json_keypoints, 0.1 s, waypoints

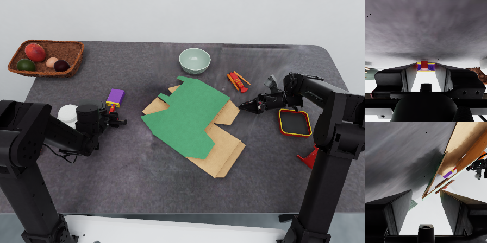R 463 -230 60, 14 86 -49, -67 45 59, 46. L 447 275 13, 83 -6 -55, 7 100 0, 34. Camera -18 5 717, 53 -1 -85, 2 -100 3
{"right": {"points": [446.5, -333.5, 119.2, 485.6, -245.2, 40.6, 441.1, -215.6, 79.6]}, "left": {"points": [347.0, 282.3, 78.9, 449.1, 302.5, 13.2, 445.3, 248.4, 13.1]}}

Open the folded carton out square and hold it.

{"right": {"points": [445.6, -333.4, 119.4, 485.6, -244.8, 41.7, 441.3, -215.4, 80.3]}, "left": {"points": [347.0, 283.2, 80.5, 448.9, 306.5, 15.5, 446.5, 251.8, 15.2]}}
